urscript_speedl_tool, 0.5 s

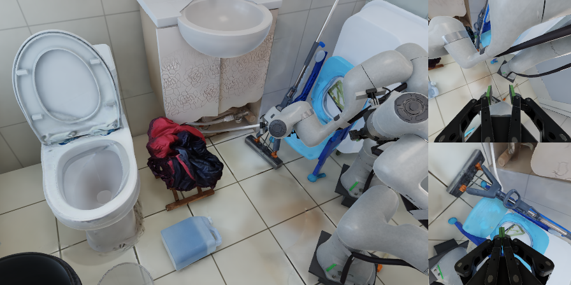R 392 929 1057, 37 56 74, -11 -77 63, 0. L 511 644 680, 24 78 58, 95 -31 4, 46. Camera 1295, 3 72 70, 100 -4 0

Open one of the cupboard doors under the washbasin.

speedl(in_tool([0.103, -0.082, 0.054, -0.37, -0.08, -0.27]), a=5) # right
rq_move(255) # right
speedl(in_tool([0.000, 0.135, 0.058, 0.00, -0.32, 0.18]), a=5) # left
rq_move(121) # left
